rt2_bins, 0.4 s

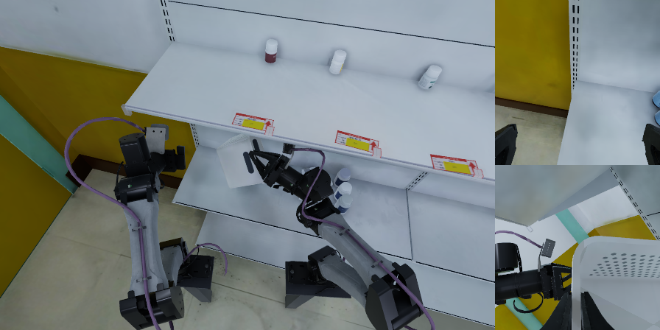R 229 2 363, 47 85 23, 75 -25 -61, 5. L 271 265 311, 85 -2 -52, -2 -100 2, 90. Camera -196 -5 964, 54 3 -84, 6 -100 0

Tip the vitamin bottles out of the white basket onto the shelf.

0 119 162 106 79 101 151 255 128 128 128 128 128 128 0
